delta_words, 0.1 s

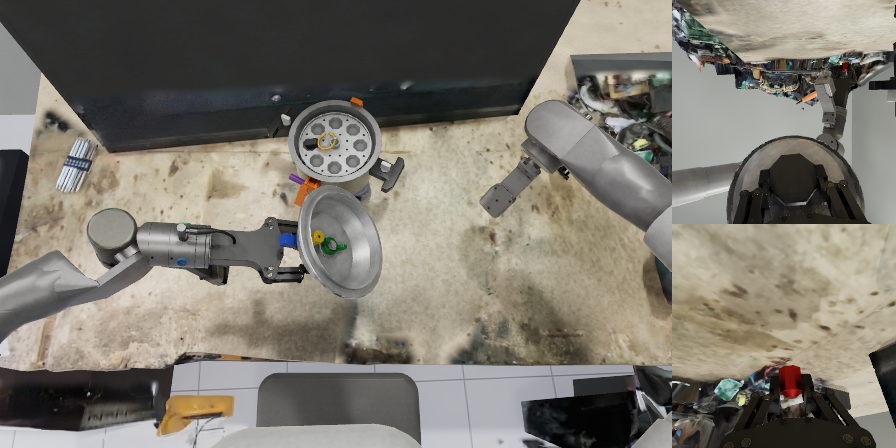R 389 781 406, 38 87 33, -66 0 75, 20. L -36 647 193, 97 26 2, -4 5 100, 42. Camera 849, 0 94 34, 100 0 0

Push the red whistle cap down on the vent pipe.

R right 0 close 20 L left 6 up 11 away 2 tipnear 7 ccw 5 tipleft 1 close 42
